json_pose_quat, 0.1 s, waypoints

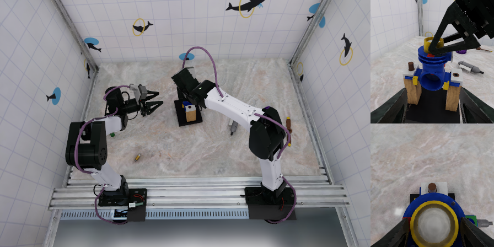R 417 23 193, 70 13 -70, 17 -98 -2, 49. L 377 151 193, 37 -93 -8, -93 -37 2, 50. Camera -174 2 945, 49 4 -87, 0 -100 -4
{"right": {"position": [0.417, 0.023, 0.193], "rotation": [0.041, -0.920, -0.077, -0.383], "gripper": 0.049}, "left": {"position": [0.377, 0.151, 0.193], "rotation": [0.386, 0.613, -0.408, 0.556], "gripper": 0.050}}

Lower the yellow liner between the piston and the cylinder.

{"right": {"position": [0.397, 0.015, 0.205], "rotation": [0.037, -0.921, -0.078, -0.380], "gripper": 0.048}, "left": {"position": [0.383, 0.158, 0.178], "rotation": [0.411, 0.683, -0.332, 0.504], "gripper": 0.049}}
